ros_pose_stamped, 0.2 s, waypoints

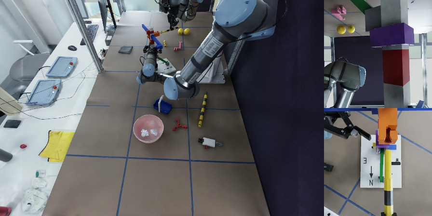R 340 -107 358, 9 5 -100, 51 -86 0, 11. L 475 -5 286, -5 -100 0, 100 -5 -1, 57. Camera 360 1117 1016, 3 -58 -82, -100 -4 -2
right_pose: {position: {x: 0.3403, y: -0.1073, z: 0.3575}, orientation: {x: -0.963, y: -0.265, z: -0.048, w: 0.011}}
right_gripper: {position: 0.0113}
left_pose: {position: {x: 0.4750, y: -0.0047, z: 0.2862}, orientation: {x: 0.511, y: 0.489, z: -0.513, w: 0.486}}
left_gripper: {position: 0.0570}

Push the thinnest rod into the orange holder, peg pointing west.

right_pose: {position: {x: 0.3425, y: -0.1052, z: 0.3585}, orientation: {x: -0.964, y: -0.261, z: -0.048, w: 0.010}}
right_gripper: {position: 0.0008}
left_pose: {position: {x: 0.4749, y: -0.0043, z: 0.2859}, orientation: {x: 0.511, y: 0.489, z: -0.513, w: 0.485}}
left_gripper: {position: 0.0573}
